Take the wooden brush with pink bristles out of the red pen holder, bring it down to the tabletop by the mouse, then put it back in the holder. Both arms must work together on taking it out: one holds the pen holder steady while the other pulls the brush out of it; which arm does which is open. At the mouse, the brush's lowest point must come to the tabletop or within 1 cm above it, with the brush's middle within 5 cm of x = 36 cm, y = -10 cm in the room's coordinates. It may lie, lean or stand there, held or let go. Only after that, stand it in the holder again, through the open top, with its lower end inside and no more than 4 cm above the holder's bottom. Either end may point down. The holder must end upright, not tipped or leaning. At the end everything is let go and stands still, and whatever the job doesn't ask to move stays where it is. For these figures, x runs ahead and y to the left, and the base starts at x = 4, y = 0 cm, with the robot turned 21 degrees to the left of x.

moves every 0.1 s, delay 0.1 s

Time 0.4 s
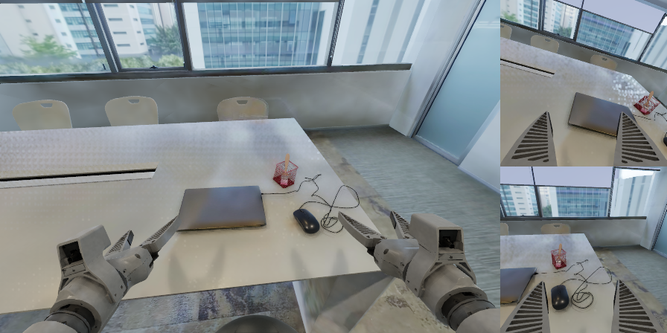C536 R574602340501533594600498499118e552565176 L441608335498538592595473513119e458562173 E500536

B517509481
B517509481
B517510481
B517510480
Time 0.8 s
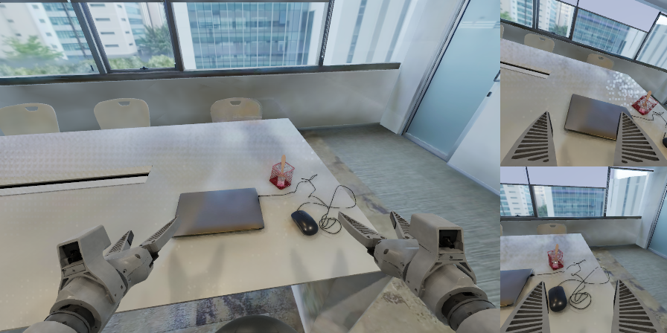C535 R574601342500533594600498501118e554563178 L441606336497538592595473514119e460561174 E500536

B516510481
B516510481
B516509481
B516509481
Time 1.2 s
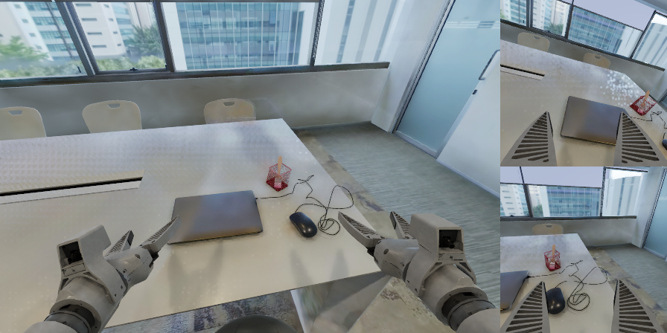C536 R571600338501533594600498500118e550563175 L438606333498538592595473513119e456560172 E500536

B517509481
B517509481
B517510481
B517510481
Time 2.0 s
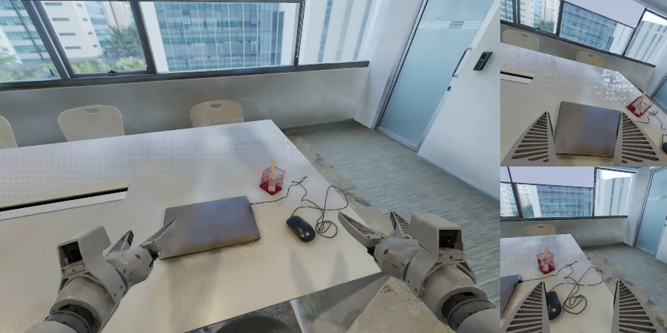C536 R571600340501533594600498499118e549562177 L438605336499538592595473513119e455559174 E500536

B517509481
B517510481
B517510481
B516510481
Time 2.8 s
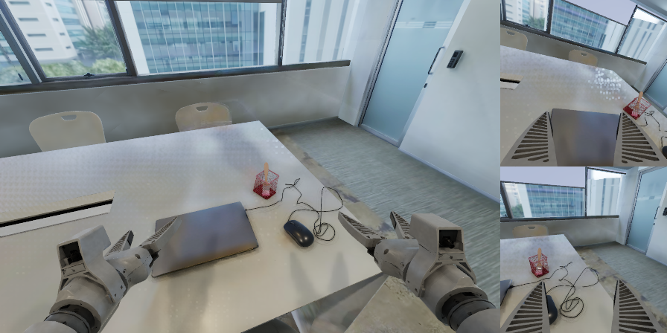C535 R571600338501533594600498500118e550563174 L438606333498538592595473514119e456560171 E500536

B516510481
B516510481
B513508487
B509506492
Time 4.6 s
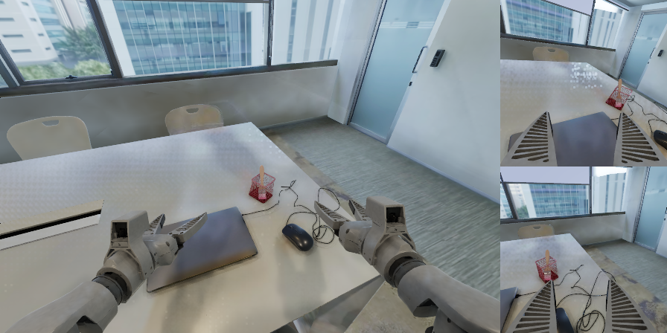C536 R557606354491534594600503509089e555583190 L454612348519537591598484487119e435578186 E500536

R477504528500496502489 L522508525501512506500
R478503527501496502489 L521507523502512505500
R478503527501496501492 L520507522502511505500
R476505528500495502500 L521508523502512506500
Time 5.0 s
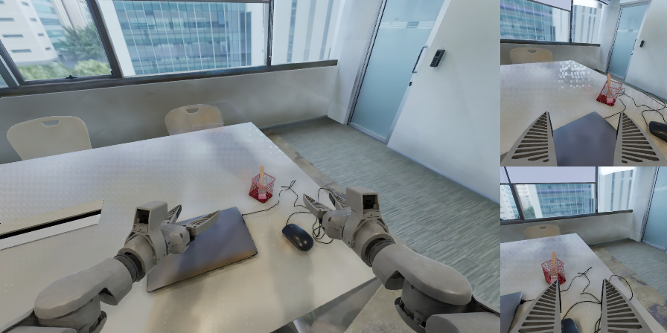C536 R549608363485534593599505514072e555592202 L462616357530538588595491472119e425585198 E500536

R479504526500495502500 L519507521502511506500
R477503527500495502500 L517507521502511506500
R475504529501495502500 L519507522502512506500
R477503527501496502500 L516506521502511506500
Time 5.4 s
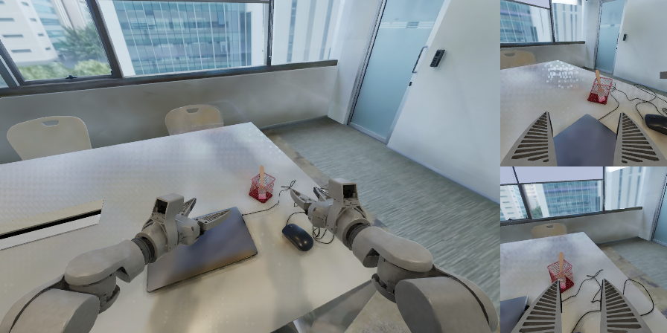C536 R541611373479535591598508519071e555598214 L470620364541539583590498457119e417589211 E500536

R478503526501497501500 L518506523502509505500
R477504527500497501500 L521508526502508504500
R480504527 L521507528502507503500
R482504528501499501500 L521507529502506504500
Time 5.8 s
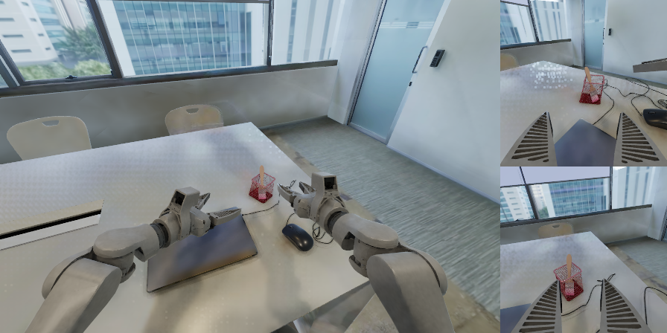C536 R532614383474535590597510524071e554601225 L479624373548540578584503446119e412592226 E500536

R482505529501498501500 L522507530502507504500
R481504529 L520507529502507504500
R480502528501498501500 L519507529502507504500
R484502526 L518506526502506503500
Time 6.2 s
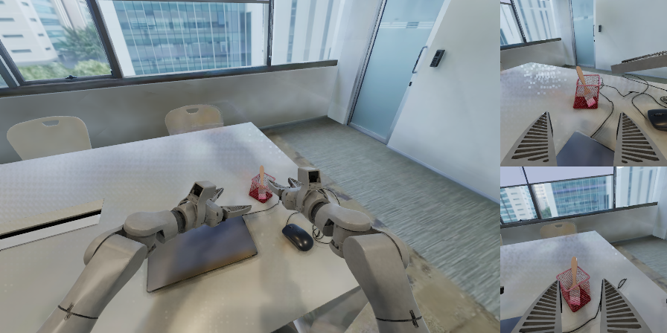C536 R524618393471535589596512526071e551603235 L488629383554542573578507438119e411593241 E500536

R486501522501498500500 L514503523502505503500
R488500518 L512503519502504502500
R492499512 L507501514501503502500
R493498510501499500500 L506501510501503502500
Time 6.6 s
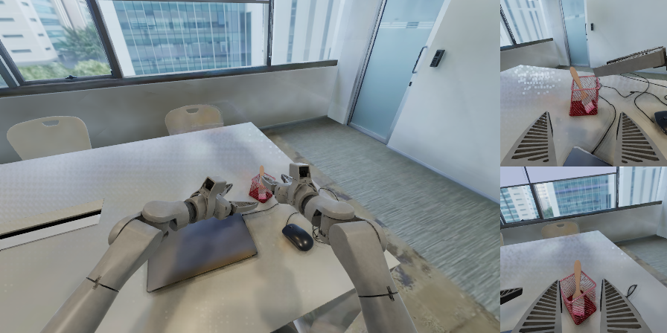C536 R520620401470534589595512528071e550603242 L494632390557543570574510434119e412593252 E500536

R494499509 L506502509501502502500
R493499509 L505502509501502501500
R493499507501499500500 L505500508
R495498506 L504500506501502501500
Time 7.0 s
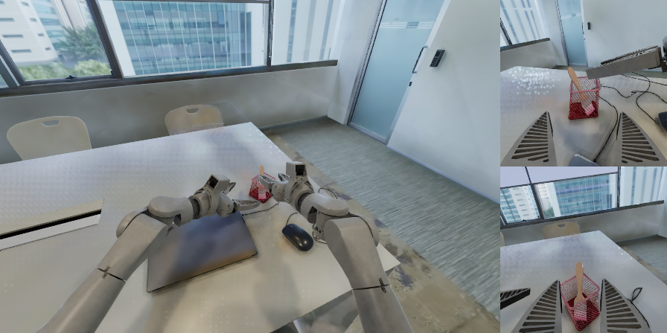C536 R518621404469534589595513529071e549603245 L496633393558543569572511432119e413593256 E500536

R496498505 L504500505
R495498505 L503501505
R495498505500499500500 L504501505501502501500
R495498505 L504500505
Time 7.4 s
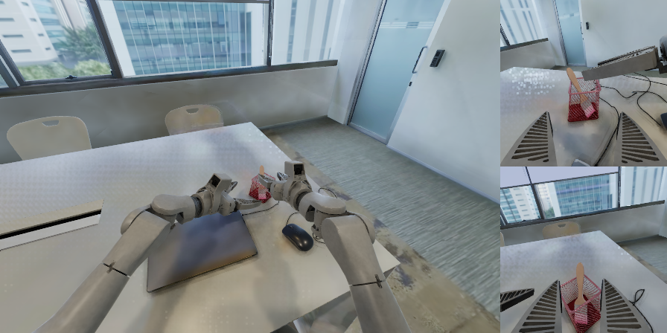C536 R517621405468534589595513529071e549603247 L498634394559544568571512431119e413593259 E500536

R496498503 L502499504
R497499501
R498499501
R498499501
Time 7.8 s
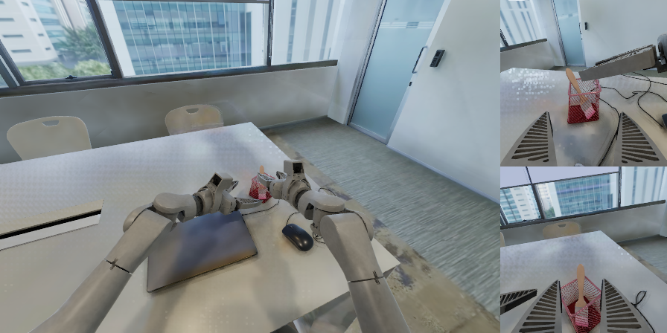C536 R516621406468534588595513529071e548603248 L498634395560544567570512430119e413593260 E500536

R498498501
R498498500
R498498500
hold
hold
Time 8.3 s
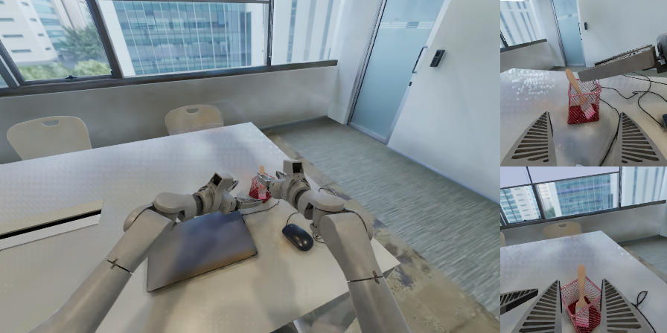C536 R516620406468534588595513529071e548603248 L499634396560543567570513430119e414593261 E500536

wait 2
R496504510500500500495 L508506509
R492508521501499500495 L516512518
R490507528501500500489 L520512526
R490506529501500500489 L521511528500500500500
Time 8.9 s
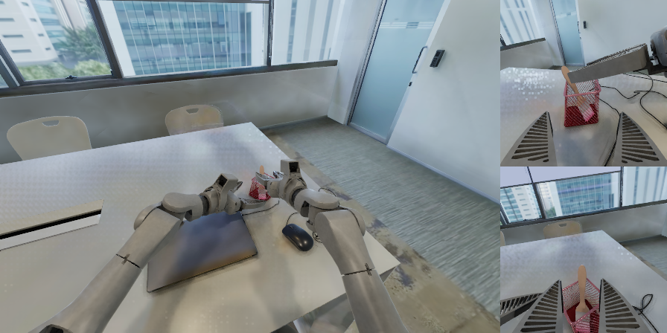C536 R513623411467534588594513530064e548602252 L503638399560544567570512429119e416593265 E500536

R493504523501500500489 L516507523
R496503518501500500489 L511503519
R495503516501500500491 L510504516
R497500510500501500489 L506502510501500500495
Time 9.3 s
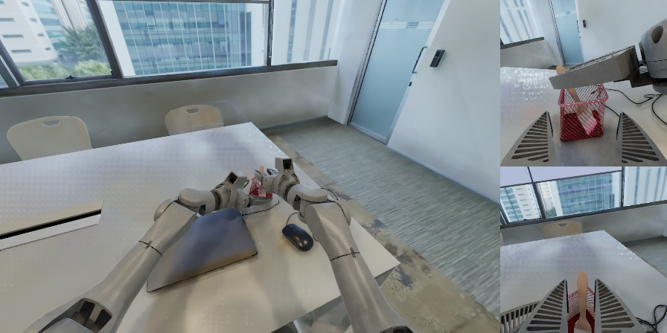C536 R510626419467534588594512531046e546601260 L510642407560544566569512429119e422593273 E500536

R499498504500501500489 L501499505501500500495
R501499501500500500489 L499499501500500500489
R502500501500500500489 L499500500500500500489
R502500501500500500489 L499500500500499500489
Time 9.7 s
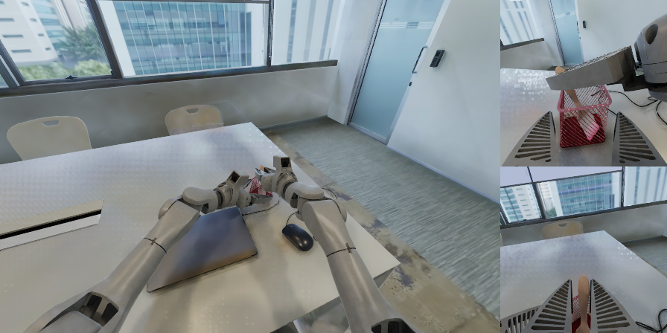C536 R509626421467534588594512531028e545600262 L511642409561544566569513429106e423593275 E500536

R501500500500501500489 L499501500500499500489
R501500500500501500489 L499501500500500500489
R501500500500500500490 L499501499499500500489
R501501500500500500490 L499500500500500500489
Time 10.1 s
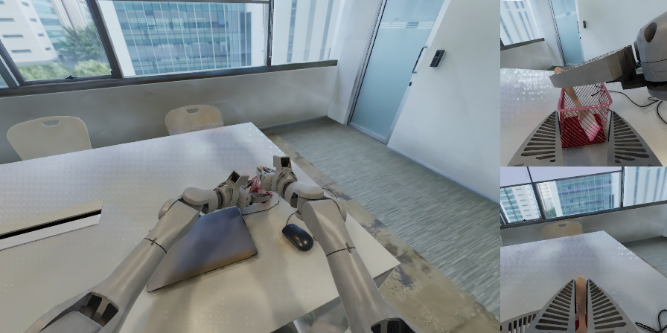C536 R510626421467534588594512530018e545600262 L511642409560544567569513429088e423593275 E500536

R501500500500500500495 L500499500500500500489
R500500500500500500495 L500499500500500500489
R500500500500500500495 L500499500500500500495
R500500500500500500505 L500499500500500500495
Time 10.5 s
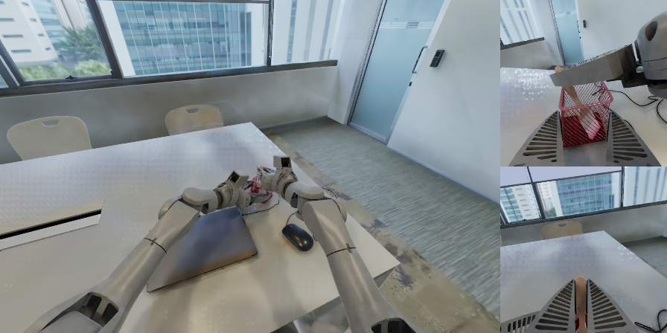C536 R510626421467534588595512530018e545600262 L511642409560544567569512429084e423593275 E500536

R500490502 L500499500500500500495
R501480504 L500499500500500500505
R501468507
R502462509
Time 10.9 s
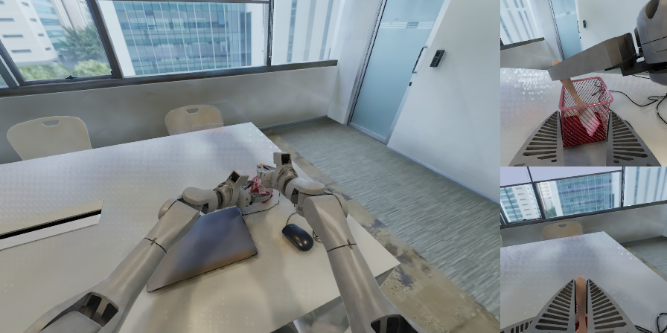C536 R510622422467534588594512530018e545599263 L511642409560544567569513429085e423593275 E500536

R502465509
R502467508
R502470507
R502472507e503496514
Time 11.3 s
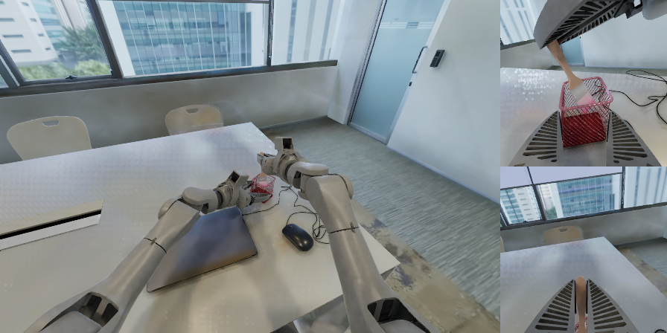C536 R510609425467534588594512531018e544598269 L511642409560544567569512429085e423593275 E500536

R502477506e504497512
R501483504
R499486502
R499488502
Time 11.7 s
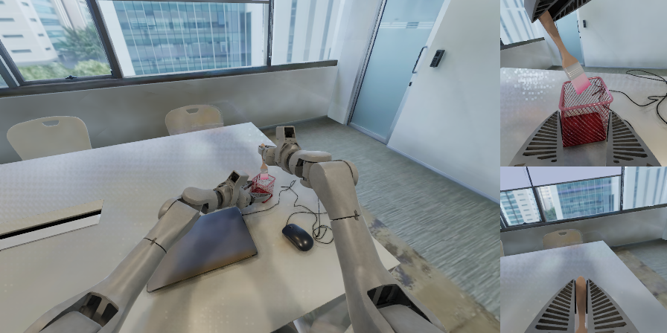C536 R511602427467534588595512530018e545596273 L511642409560544567569512429085e423593275 E500536

R499488502
R499490502
R500491502
R500492502
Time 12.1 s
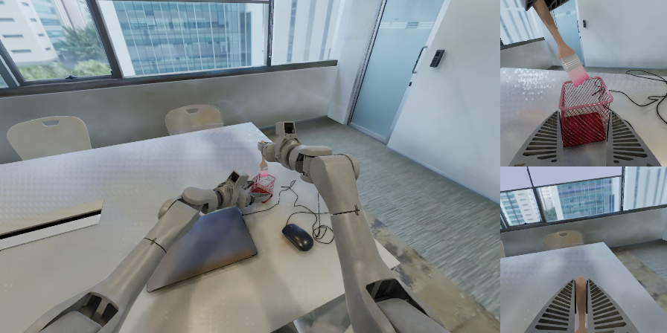C536 R511599427467534588594512531018e545595275 L511642409560544567569512429085e423593275 E500536

R501492502
R501493501
R501493501
R500495501
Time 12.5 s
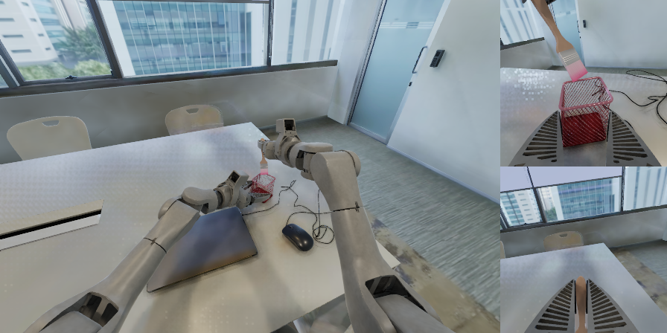C536 R511597427467534588594512531018e545595276 L511642409560544567569512429085e423593275 E500536

R500497501e505501501
Re505501501
R501498501
R499498500
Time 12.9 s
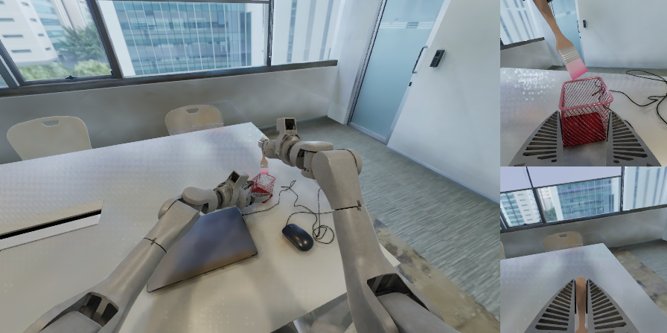C536 R511596428467534588595512530018e545595276 L511642409560544567569512429085e423593275 E500536

R498498500
R499499500
hold
hold
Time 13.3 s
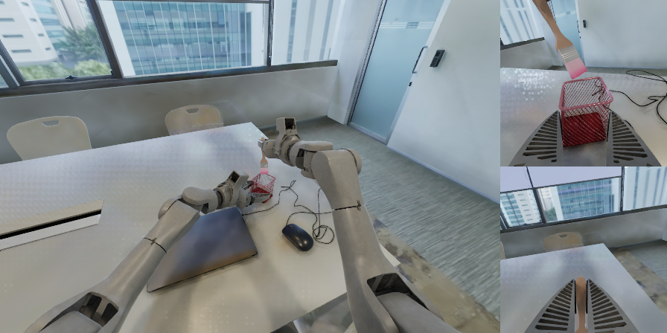C536 R511596428467534588595512530018e546595276 L511642409560544567569512429085e423593275 E500536

R506501487
R512503474
R516510465
R517511464
R517511463
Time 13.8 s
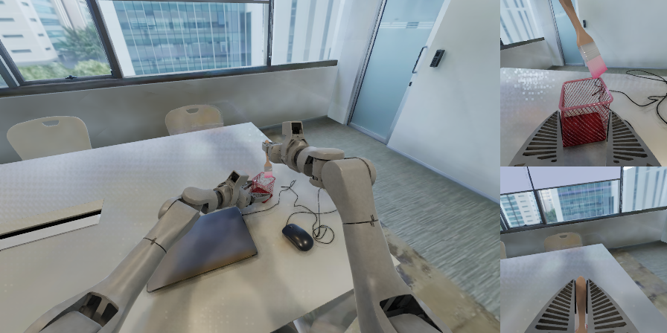C536 R515596419468533589595512530018e548599269 L511642409560544567569512429085e423593275 E500536

R511509475
R511510475
R514508470
R517511464
